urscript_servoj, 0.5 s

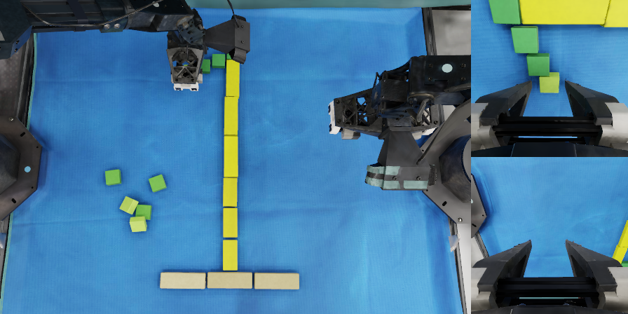R joints -8 -17 35 0 72 -98, 41 -220 164, 0 -1 -100, 0 100 -1, 47. L joints 30 28 8 -1 54 30, 219 89 19, 0 -1 -100, -100 0 0, 47. Camera -158 8 801, 23 -2 -97, 0 -100 2
servoj([-0.1387, -0.2972, 0.6129, -0.0031, 1.2634, -1.7092]) # right
rq_move(77) # right
servoj([0.5294, 0.4802, 0.1356, -0.0130, 0.9487, 0.5293]) # left
rq_move(76) # left

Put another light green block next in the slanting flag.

rq_move(74) # right
servoj([0.5021, 0.3465, 0.2215, -0.0306, 0.9908, 0.5420]) # left
rq_move(73) # left
